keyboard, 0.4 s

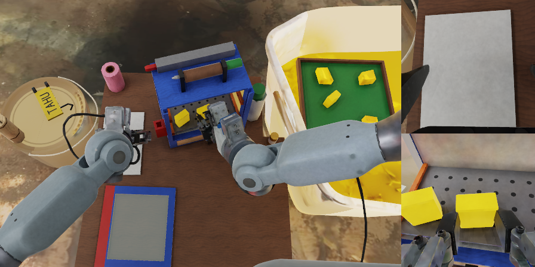R 10 879 446, -35 58 73, 90 0 43, 35. L -213 927 409, -9 84 53, 99 10 1, 101. Camera 969, 0 92 40, 100 0 0

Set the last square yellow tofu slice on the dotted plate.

R> w1 z15
